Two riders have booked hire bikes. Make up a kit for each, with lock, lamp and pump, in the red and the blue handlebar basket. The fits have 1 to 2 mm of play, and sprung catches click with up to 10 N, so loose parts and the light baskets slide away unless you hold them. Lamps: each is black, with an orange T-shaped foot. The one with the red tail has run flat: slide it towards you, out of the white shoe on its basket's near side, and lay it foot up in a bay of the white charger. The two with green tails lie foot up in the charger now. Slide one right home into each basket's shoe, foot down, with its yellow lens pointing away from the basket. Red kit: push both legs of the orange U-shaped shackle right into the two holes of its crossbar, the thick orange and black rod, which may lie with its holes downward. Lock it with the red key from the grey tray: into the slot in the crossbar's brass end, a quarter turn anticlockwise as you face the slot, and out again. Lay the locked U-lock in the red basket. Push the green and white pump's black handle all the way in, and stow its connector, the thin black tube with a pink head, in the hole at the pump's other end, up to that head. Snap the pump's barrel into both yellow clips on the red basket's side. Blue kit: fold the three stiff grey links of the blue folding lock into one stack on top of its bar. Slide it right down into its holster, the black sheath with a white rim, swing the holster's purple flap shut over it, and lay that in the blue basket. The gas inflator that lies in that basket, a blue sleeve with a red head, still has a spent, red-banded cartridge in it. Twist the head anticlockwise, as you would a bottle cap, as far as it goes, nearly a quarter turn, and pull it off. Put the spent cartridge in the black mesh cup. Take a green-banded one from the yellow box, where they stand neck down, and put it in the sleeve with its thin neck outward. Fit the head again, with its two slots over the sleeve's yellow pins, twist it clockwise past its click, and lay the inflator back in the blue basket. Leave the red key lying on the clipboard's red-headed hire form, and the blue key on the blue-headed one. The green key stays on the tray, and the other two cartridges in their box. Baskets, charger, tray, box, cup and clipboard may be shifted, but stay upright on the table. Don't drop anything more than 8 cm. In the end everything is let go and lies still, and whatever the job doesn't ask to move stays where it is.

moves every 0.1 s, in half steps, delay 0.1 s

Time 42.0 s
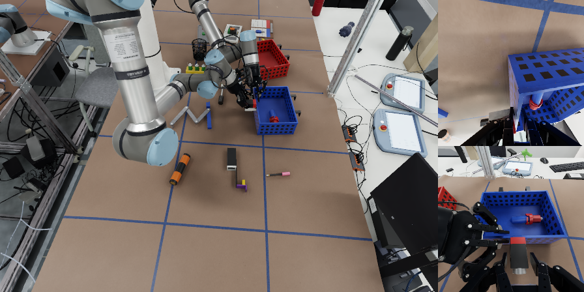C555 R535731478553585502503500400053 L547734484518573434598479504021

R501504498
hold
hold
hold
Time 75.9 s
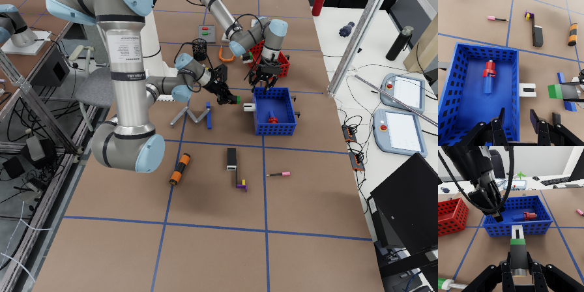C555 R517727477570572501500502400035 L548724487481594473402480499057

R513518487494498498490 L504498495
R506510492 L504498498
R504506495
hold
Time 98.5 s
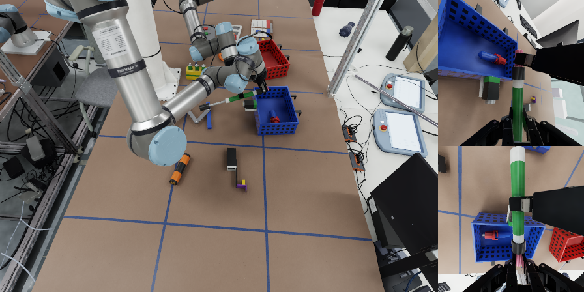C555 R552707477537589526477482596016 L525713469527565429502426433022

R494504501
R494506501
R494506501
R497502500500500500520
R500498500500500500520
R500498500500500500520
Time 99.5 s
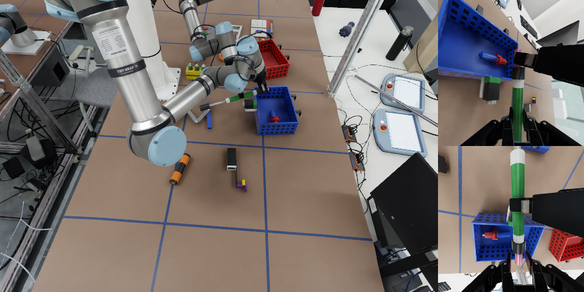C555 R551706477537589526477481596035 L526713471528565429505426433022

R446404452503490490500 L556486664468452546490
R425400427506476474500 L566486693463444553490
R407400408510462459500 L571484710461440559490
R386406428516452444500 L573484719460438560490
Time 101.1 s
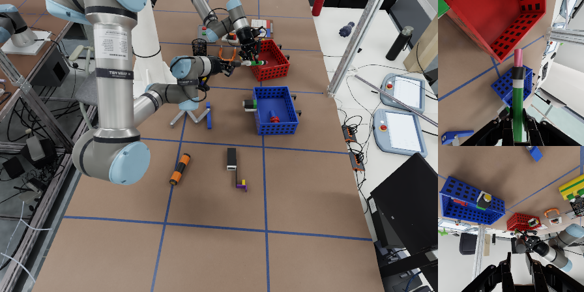C555 R512683491561545565430492571035 L546710526537556426571431483022

R496502505
R498502503
hold
hold
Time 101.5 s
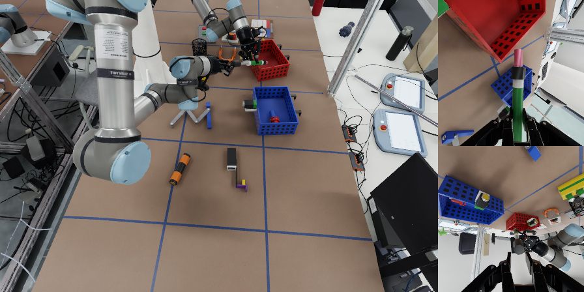C555 R511683492561545565430492571035 L546710526537556426571431483022

hold
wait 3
R504502501500500500464
R506504505500500500464
R511506509500500500464
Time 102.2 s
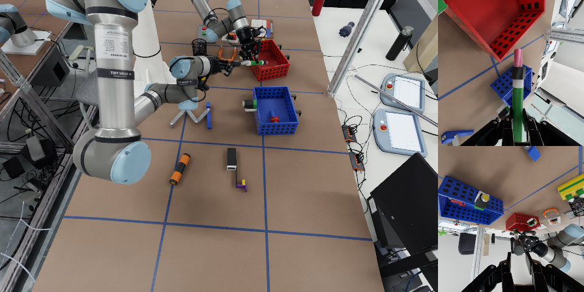C555 R511684492561545565430492571035 L546709526537556426571431483022

R513508510
R516510512500500500476
R514510514500500500492
R523516523
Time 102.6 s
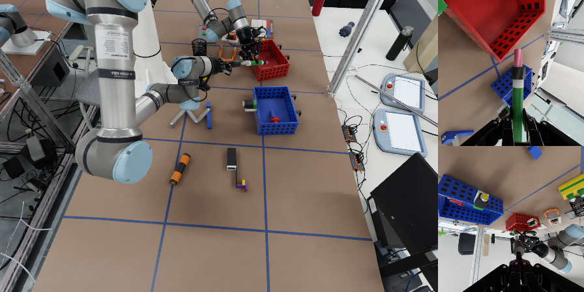C555 R513685494561545565430492571000 L546710526537556426571431483022

R529520531
R537524537
R542528541
R542530544
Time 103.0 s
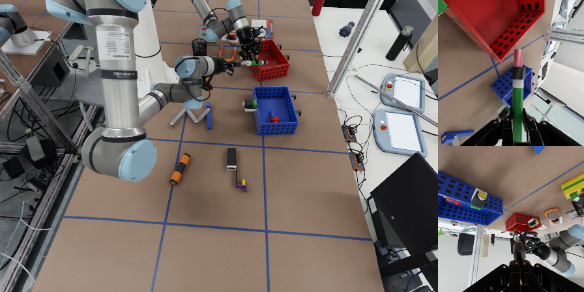C555 R516687497561545565430492571000 L546710526537556426571431483022

R544530545
R545532546
R545532546
R534524535
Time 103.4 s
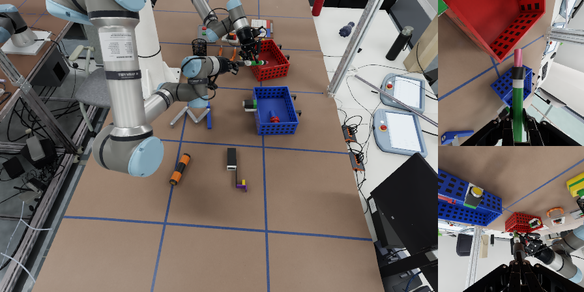C555 R521691502561545565430492571000 L546710526537556426571431483022

R524516524
R514508514
R508502506
R504500501
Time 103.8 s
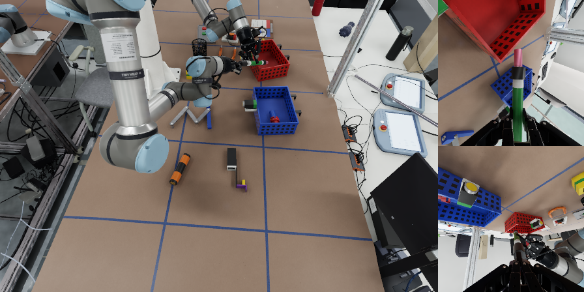C555 R524693505561546565430492571000 L546710526537556426571431483022

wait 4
R502502504
R507504508
R510508510
R511508512
R512510514
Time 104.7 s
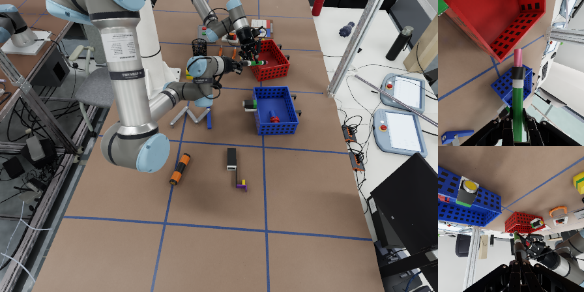C555 R525694506561545565430492571000 L546710526537556426571431483022

R512510514
R512510514
R512510514
R513510513
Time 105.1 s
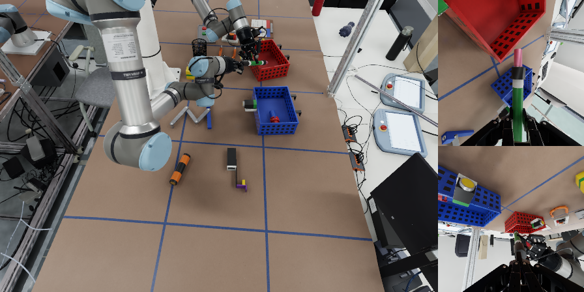C555 R527695508561545565430492571000 L546710526537556426571431483022

R514510514
R510508510
R507506508
R503504505
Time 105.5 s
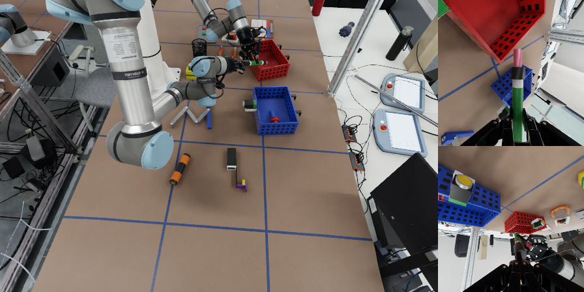C555 R528696509561545565430492571000 L546710527537556426571431483022

R502502504 L497496498
R500500500 L497496495
L497496495
L497496495
L497496495
L497496495
R500500500500500500540 L497496495
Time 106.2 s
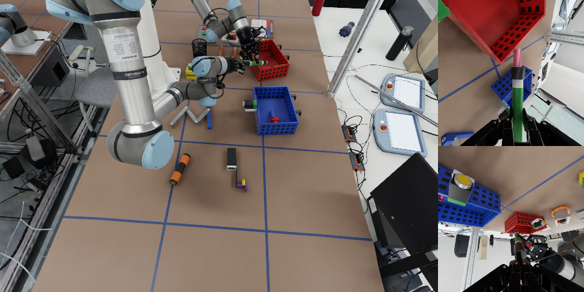C555 R528696509561545565430492571000 L546710527537556426571431483023

R500500500500500500540 L497496495
R500500500500500500540 L497496495
R500500500500500500540 L497496495
R499502502500500500529 L497496495
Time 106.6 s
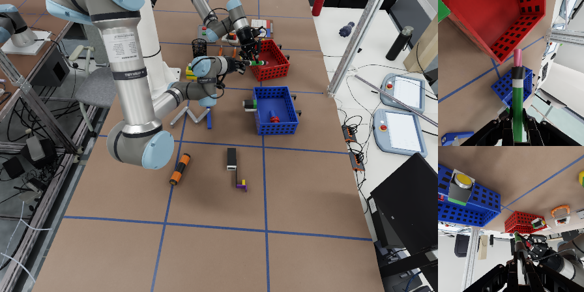C555 R528695509561545565430492571027 L546710527537556426571431483023

R499502502500500500512 L497496495
L498498496
L498498496
L498498496
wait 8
R484492488 L474498526502504497490
R471482472 L452498554504508495490
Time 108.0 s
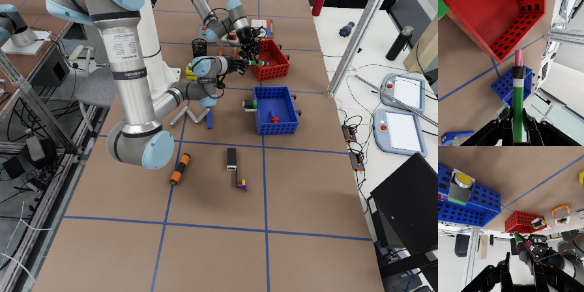C555 R529695509561545565430492571040 L546710527537556426571431483023

R487490484494504508500 L420498597507514491490
R504500501490508513500 L400502635510518487490
R547524537483516525500 L404504669514524483490
R582544568477522533500 L415502690515526481490
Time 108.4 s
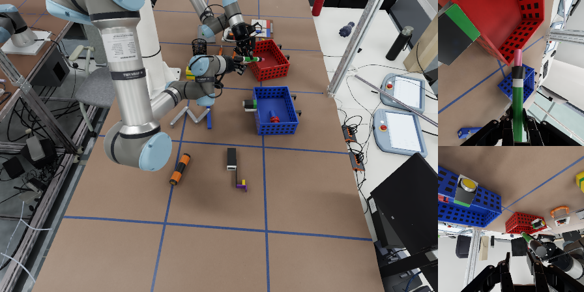C555 R528695508561549563432492573040 L536710539535557425566429477022

R610560593472528539500 L445500707517530478490
R629572608468532544500 L471500717517532478490
R640578616465534547500 L497498725519532477490
R645578620464536548500 L510498728519532477490
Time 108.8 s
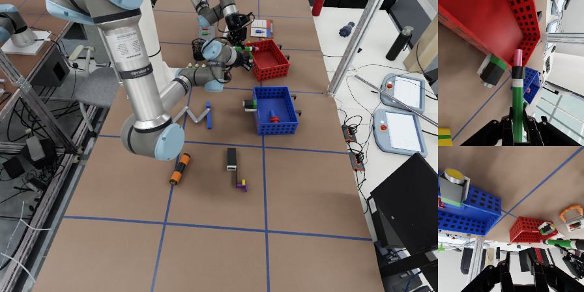C555 R541703519558565549442490581040 L530710563530559425556426464022

R646578621464536548500 L518500729519532477490
R648578623464536548500 L523502728519534477490
R646576621464536548500 L538520725519532477490
R643574622464536548500 L552538720519532477490
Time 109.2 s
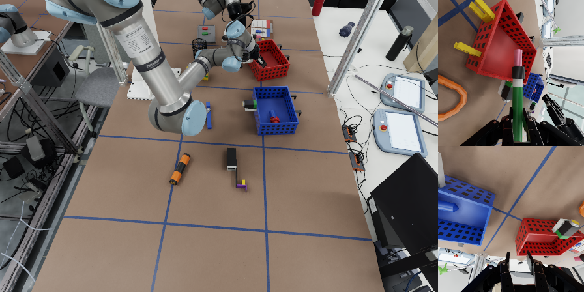C555 R559713534549582530457493590040 L532710590526562426543424451022

R628566609468532544500 L573566701517528478490
R611556596473528537500 L591590685515526481490
R577536567482520526500 L607610661514524483490
R549522541489512517500 L616624643512520484490
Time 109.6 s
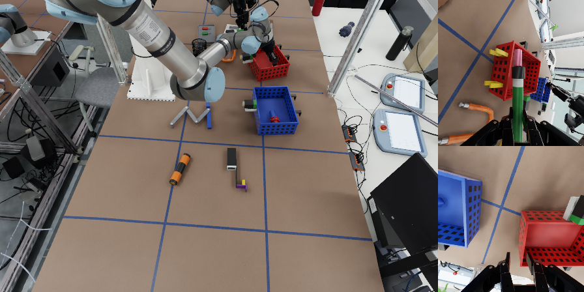C555 R575722547536592513469499595040 L541719613522565427529424442022

R525510523493508509500 L605618609510516487490
R513504510496504505500 L591610582507512491490
R505502504 L568596544505508494490
R502500501 L547586515502506497490
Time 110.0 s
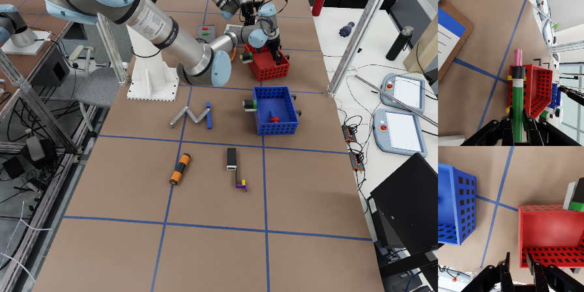C555 R578723549533594510472500596040 L553733625521566428522425437022

L530562501
L517542495
L508524496
L504514498
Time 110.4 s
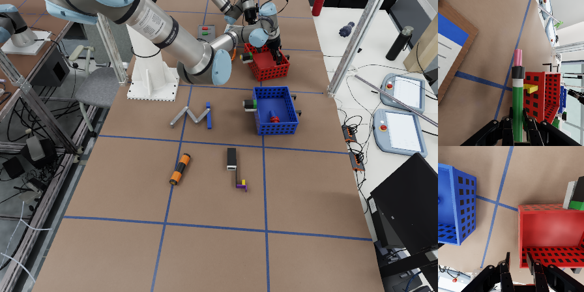C555 R578723549533594509473500596040 L556740625520567428520425437022

L502506501
L502504501
hold
hold
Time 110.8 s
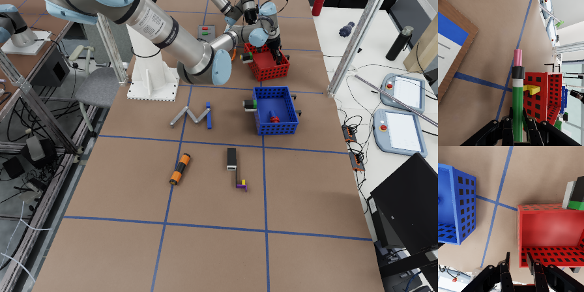C555 R578722550533594509472500596040 L557741625520567428520425436022

hold
hold
hold
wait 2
R496518512500498500492
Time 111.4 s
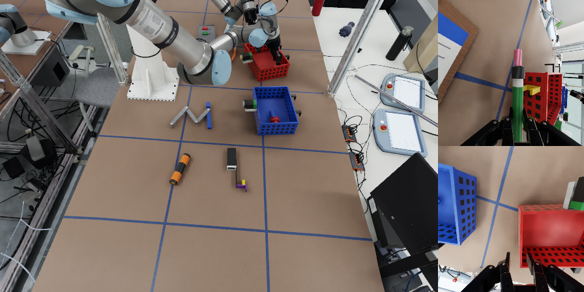C555 R578723549533594509472500596040 L557741625520567428520425436022

R493538522500498500492
R494556523500498500492
R497568526
R501564518
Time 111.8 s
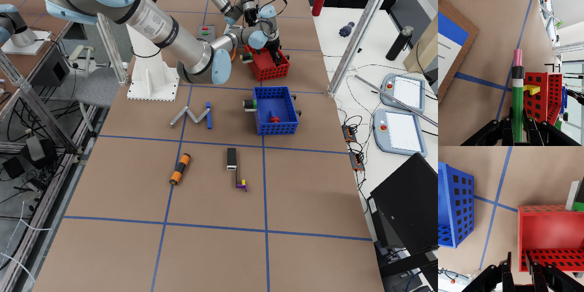C555 R578728551533594509472500596032 L557741625520567428520426436022

R503558512
R503540510
R501524508
R499512507
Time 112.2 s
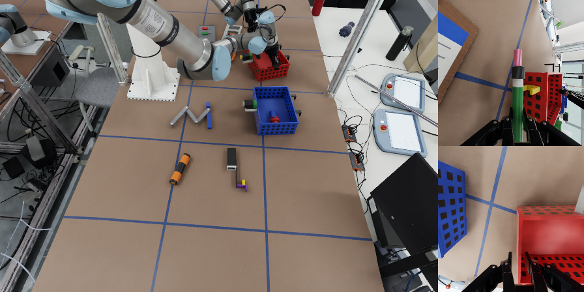C555 R578734552533594509472500596032 L557741625520567428520426436022

R498504506
R498500506
R498500506
R499498504
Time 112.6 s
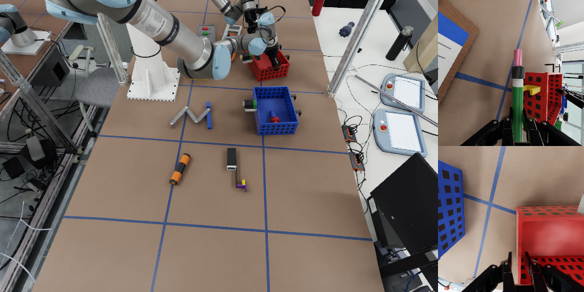C555 R578735552533594510472500596032 L557741625520567428520426436022

hold
hold
hold
hold
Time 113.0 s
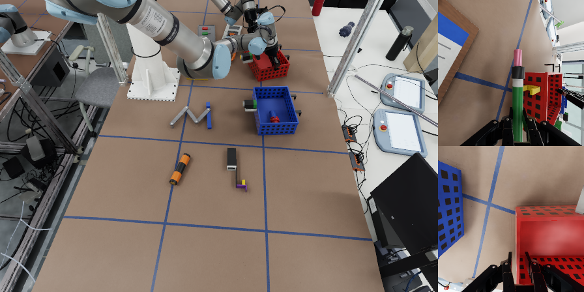C555 R578735553533594510472500596032 L557741625520567428520426436022

hold
R498500499499500502468
R498500499500500500468
R500500500500500500468
hold
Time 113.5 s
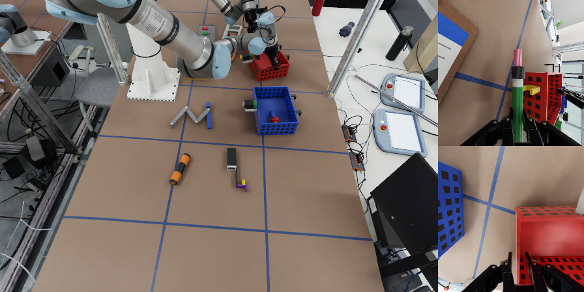C555 R578735553533594510472500596020 L557741625520567428520425436022

R501502498500500500480
R501502498500500500493
R501502498500500500492
R501502498500500500492
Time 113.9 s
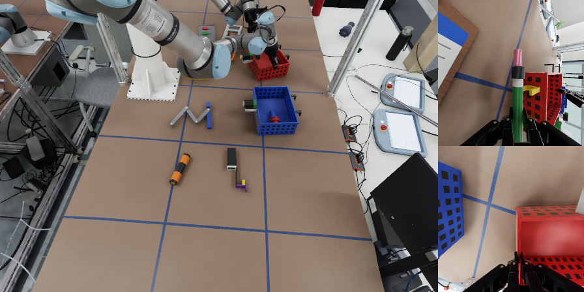C555 R578735553533594510472500596007 L557741625520567428520425436022

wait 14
L498498493501498498490
L497496488
L498496480501496496490
L494498475
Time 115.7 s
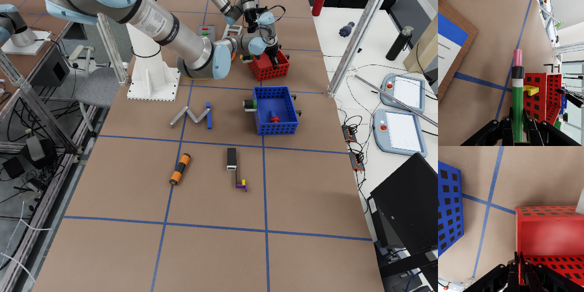C555 R578735553533594510471500596007 L557740624521567429520426436022

L497498472
L498500473
L503500474
L504500475
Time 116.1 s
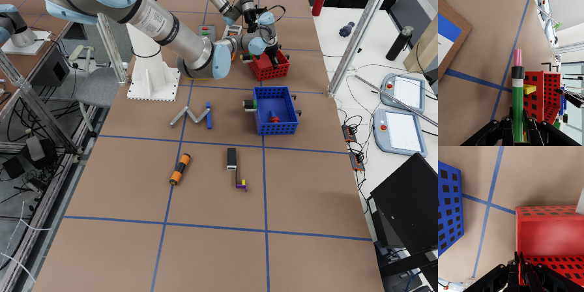C555 R578735553533594510471500596007 L557740621522567429520425437022

L504500475
L506500474
L507500472
L507500472
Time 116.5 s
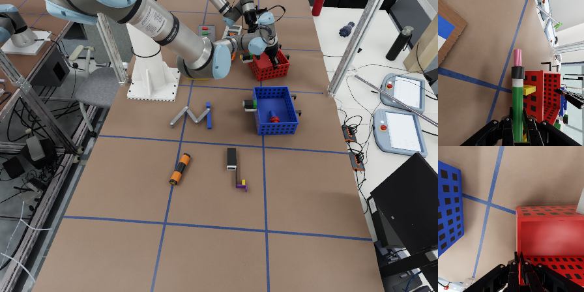C555 R578735553533594510471500596007 L557740619523567429520425436022

L507500472
L506502474
L507502472
L506502474
